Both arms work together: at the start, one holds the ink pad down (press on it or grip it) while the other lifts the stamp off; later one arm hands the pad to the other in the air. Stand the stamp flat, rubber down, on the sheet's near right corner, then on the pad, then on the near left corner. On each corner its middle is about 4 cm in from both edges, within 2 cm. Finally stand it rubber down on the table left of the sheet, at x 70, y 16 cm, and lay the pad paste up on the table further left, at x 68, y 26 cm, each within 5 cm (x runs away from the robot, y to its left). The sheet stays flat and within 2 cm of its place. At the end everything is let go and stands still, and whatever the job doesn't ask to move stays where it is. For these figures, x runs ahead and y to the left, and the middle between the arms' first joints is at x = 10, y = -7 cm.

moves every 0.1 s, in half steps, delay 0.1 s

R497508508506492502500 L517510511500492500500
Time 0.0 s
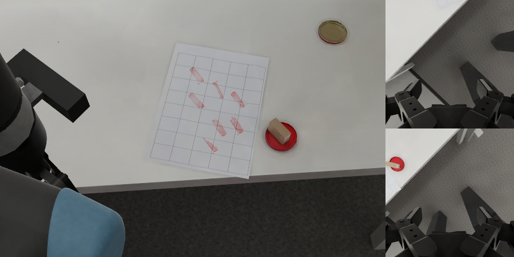C561 R578652321499600501579501439085 L454649314502600503579501439085

R495518516512484503500 L533520520500486500500
R488536533524468506500 L565540541500472500495
R483552545534456508500 L592558557498460500495
R478566559543442511500 L623578577498448500490
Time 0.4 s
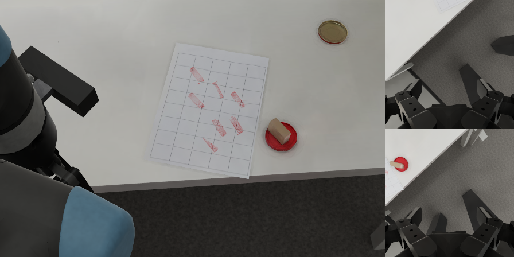C561 R577654323497600505583505445085 L457651316502600504582501443085

R475576566551434514500 L646594590496438500490
R473582572555428516500 L663604600496432500490
R473584574557424516500 L673612604496426500490
R471586576559422516500 L679616605496424500490
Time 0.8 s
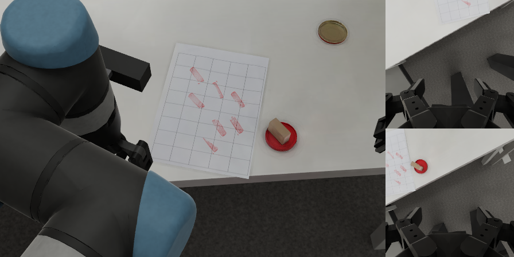C561 R574662331488597523594519470085 L473660327501600503593500465075

R471586576559422514500 L681616607496424500491
R471586576559422514500 L683614607498424500490
R471588574559424514500 L683614609498424500491
R471588574559424516500 L683614609498424500490
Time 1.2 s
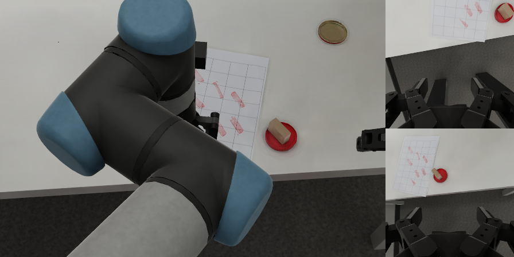C561 R571672341472588539596528508085 L495673340501600502600499496066

R469588572559424516500 L683616609496422500491
R469586572559422516500 L679614609496424500490
R469586572559422516500 L675612606496426500491
R469586572561422516500 L664604598498432500492
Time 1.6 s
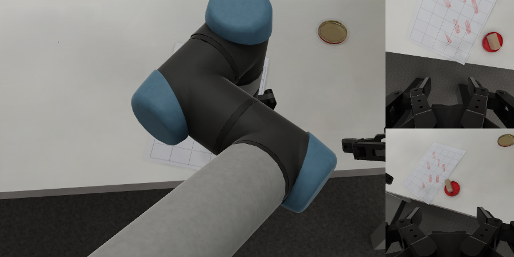C561 R567682350452574547585527544085 L516686353500600502596499527057

R469588572561424518500 L650596589498436500492
R469588570559424518500 L631584577498446500494
R471588570559426518500 L614574566498452500495
R469590566553432516500 L591560552498462500500
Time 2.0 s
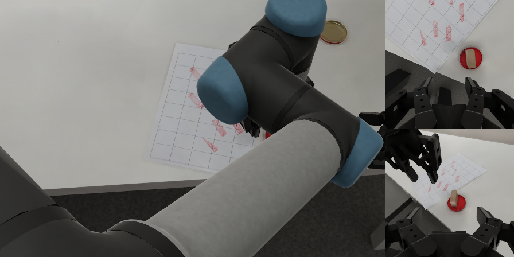C561 R563692359432559544564517575085 L535697365500600501585499552050

R468594562549438515500 L571550541498470500500
R466592550535454510500 L548536525498480502500
R465588536524470508500 L531524514498488502500
R470574524514482505500 L518516507498494502500
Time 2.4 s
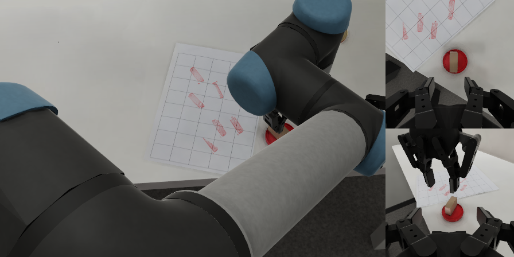C561 R560703367419547535541503591085 L544703370500600501577499563047

R475560514506492502500 L508510503
R481540507 L504508500
R488524503 L502506498
R492514499 L500506496
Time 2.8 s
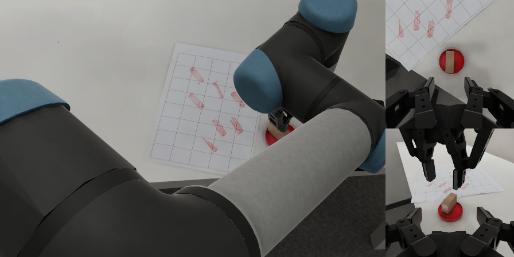C561 R557710369416544533537500593085 L545704371500600500576500565047

R494508498 L500504496
R494504498
R494504496
R496504496
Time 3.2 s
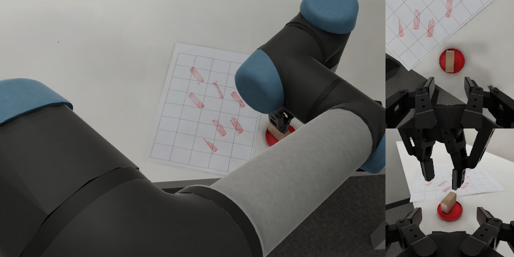C561 R557711369417544533536499593085 L545704371500600500576500565047

R496502496
hold
hold
hold
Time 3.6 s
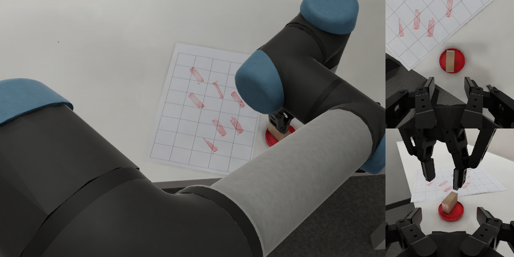C561 R557712369416544533536500593085 L545705371500600500576501565047

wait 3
R491508507 L495512508500500498496
R481518513 L491526515500502498500
R464536522 L482548525500504498490
R452550529 L476570532500504500490
R444556532 L478580527500504500490
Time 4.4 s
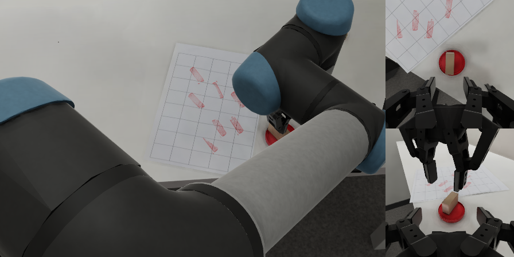C561 R554714370416544532536500593085 L545707372500600500577500564044

R438560534 L483584521500504500491
R442554530 L489572513500502500494
R446548526 L493562508500500500495
R456538521 L496548504
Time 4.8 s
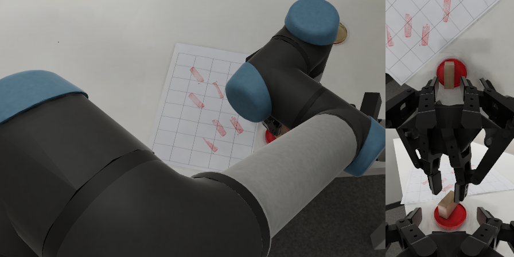C561 R547720373416544532536501593085 L543716375501600500578500563034

R467530516 L496538502
R475522512502500500492 L496526502
R481518511502500500492 L496518502
R487512509502500500492 L496512502
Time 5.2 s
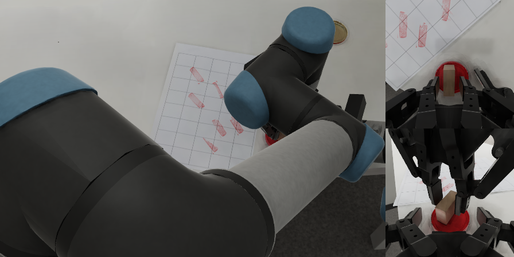C561 R543724375416544532536500593085 L543720375501600500578499563032

R493508508 L498508502
R496504506502500500470 L498506500500500502473
R498502504500500500473 L498504500500500502473
R500500504500500500473 L500502500500500502473
